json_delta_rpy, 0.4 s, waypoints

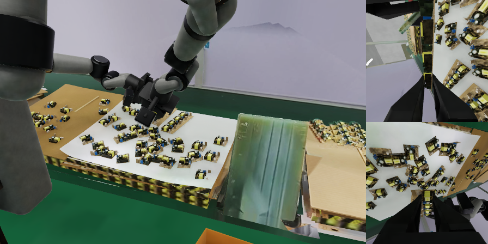R 344 -180 130, 27 41 -87, -5 91 42, 23. L 465 -164 126, 4 -91 -42, -2 42 -91, 16. Camera -343 -499 522, 83 27 -48, 31 -95 0

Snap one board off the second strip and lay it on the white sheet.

{"right": {"position": {"x": -12.9, "y": -2.2, "z": 2.9}, "rotation": {"roll": 0.0, "pitch": -0.1, "yaw": 0.0}, "grip": 0.00}, "left": {"grip": 0.00}}
